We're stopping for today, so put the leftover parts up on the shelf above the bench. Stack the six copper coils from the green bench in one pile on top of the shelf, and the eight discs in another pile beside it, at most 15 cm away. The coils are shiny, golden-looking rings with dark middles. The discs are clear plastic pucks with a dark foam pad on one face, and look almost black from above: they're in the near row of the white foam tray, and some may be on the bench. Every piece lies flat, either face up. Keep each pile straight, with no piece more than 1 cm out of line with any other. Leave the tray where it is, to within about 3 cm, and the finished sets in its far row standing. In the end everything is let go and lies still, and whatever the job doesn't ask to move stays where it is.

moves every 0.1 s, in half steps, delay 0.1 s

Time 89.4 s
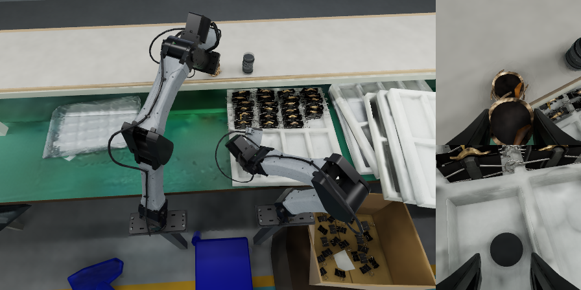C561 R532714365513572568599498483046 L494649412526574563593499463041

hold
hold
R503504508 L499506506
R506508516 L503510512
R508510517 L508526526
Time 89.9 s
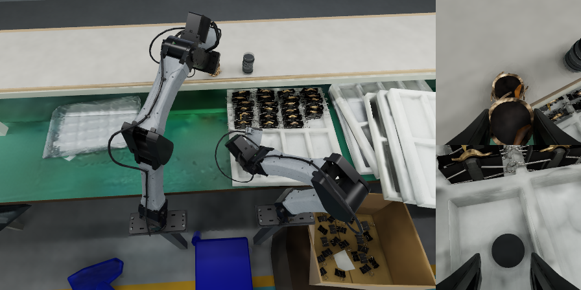C561 R532714365512572569599499483046 L494648413526573563593499463041

R510512516 L513540539
R508508510 L516550542
R506506505 L514550537
R505504502 L510532526
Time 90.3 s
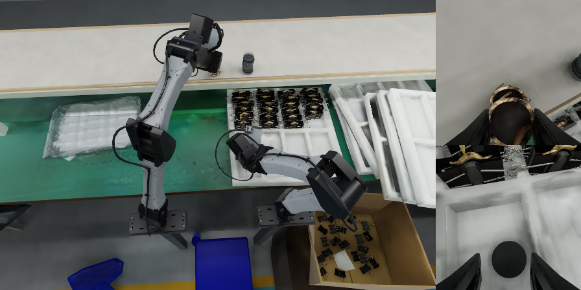C561 R532715367512572569599499484046 L496653418526573563593500462041

R505504502 L507518519
R505512502 L504508511
R505520502 L503508508
R506528501 L502510505
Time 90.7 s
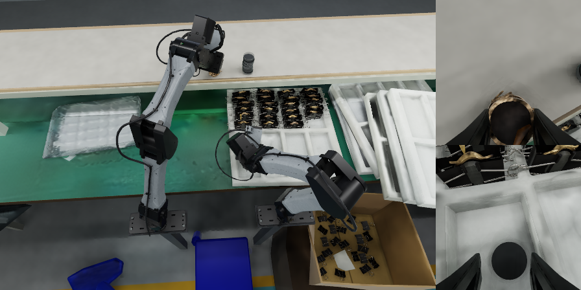C561 R532717368512572569599499484046 L497655420526573563593500462041

R506532501 L502510505
R507528499 L502510505
R505524498 L503512503
R504516500 L503510503498500499514
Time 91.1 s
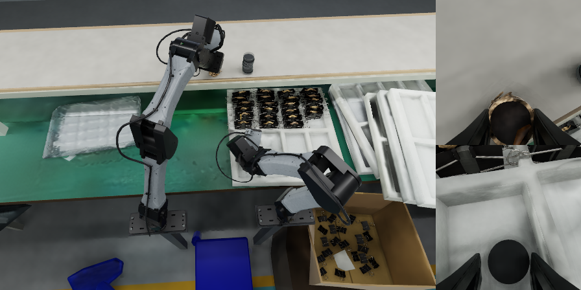C561 R532721367512572568599499484046 L497655420526573563593500462041

R504512502 L501508503498500499513
R502506501 L502506501498500499508
R502504501 L500508500
R502502501500500500495 L496502489497500501505
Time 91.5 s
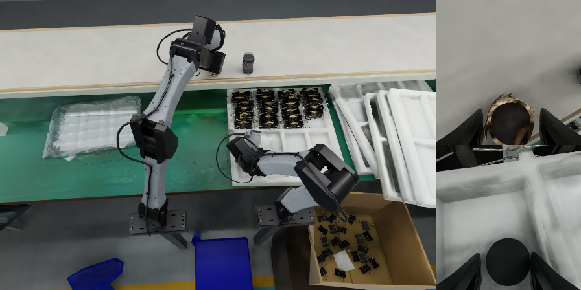C561 R532723367512572568599499484046 L497656421526573563593500462053

R502502501500500500495 L492496479499500502505
R502502501500500500492 L479482449
R502500501500500500492 L468462420
R502500501500498500492 L462430404506500496500
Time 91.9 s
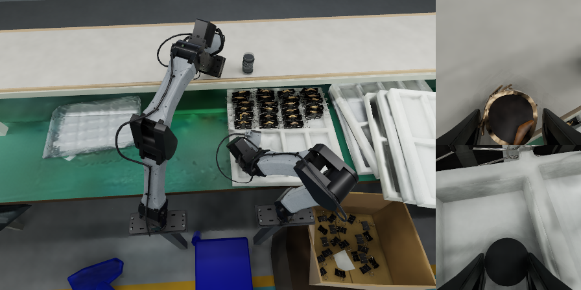C561 R532723367512572568599499484037 L496660418525576560593500462057

R502500501500500500492 L461416401511500494500
R502486501498500499492 L468438420508500497500
R502472501500500500495 L478466442
R498430505501498503495 L487492466
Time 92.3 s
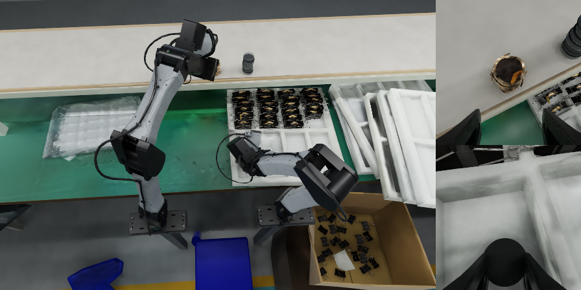C561 R533723367512572568599498485034 L491648406527572565593500462057

R492390514503498503506 L491504476
R476338544510490511500 L492500479
R471310564514484513500 L492498479
R473306574513474510500 L492496479
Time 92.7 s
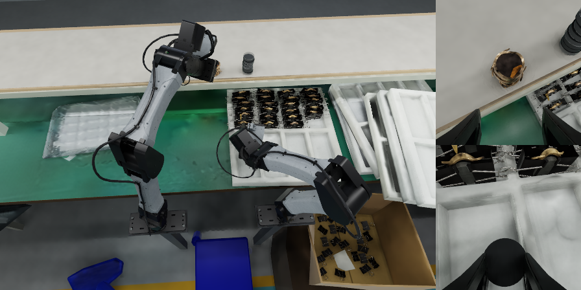C561 R535709367514575565599494486034 L491648405526572564593500462057

R475312579509466509500 L491496481
R474318581506460505500 L494490484
R474320582505456502500 L496490489
R471328583504454502500 L496496494
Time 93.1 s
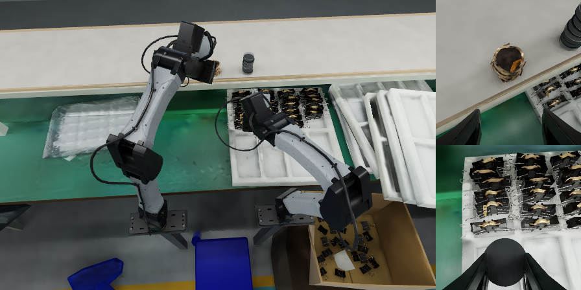C561 R534680381504573568600498496034 L490648403526573564593500462057

R471330583504452502500
R470338592505454504500 L500504500
R468348600506458505500
R469382598506464505500
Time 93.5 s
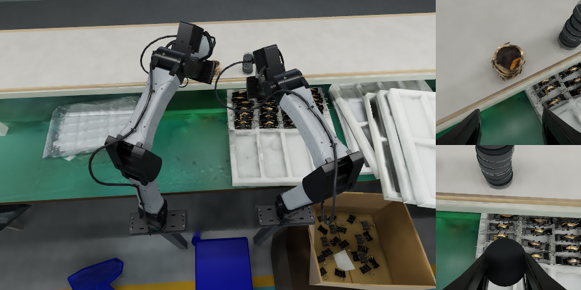C561 R533655396492574566599498514034 L490647402526573564593500462057

R471410592506472505500
R477440566505480504500
R480456548506486505500
R486466520507490503500
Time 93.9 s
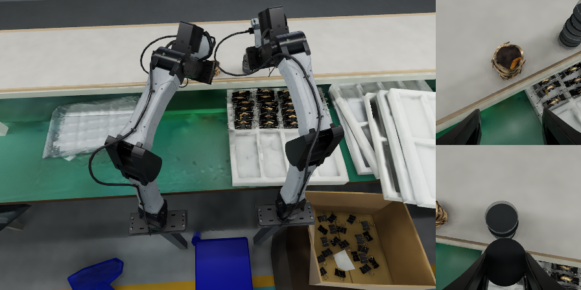C561 R530644412485574565597499524034 L490647402526573563593500462057

R490470507507494503500
R495474498505496504500
R495478498505496504500
R494482499505496504500
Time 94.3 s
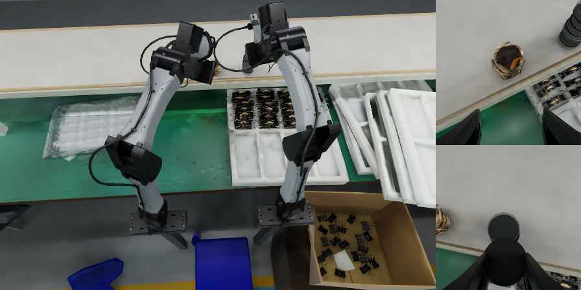C561 R529642414483573566596499526034 L490647402526573563593500462057

R494482499503496503500
R496482498
R498488499
hold
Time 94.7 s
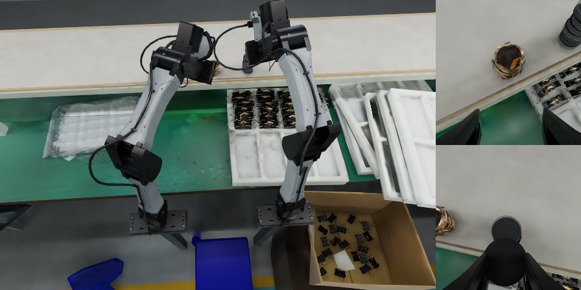C561 R529640414481572566596499528034 L489647402526573564593500462057

hold
hold
hold
R497510512
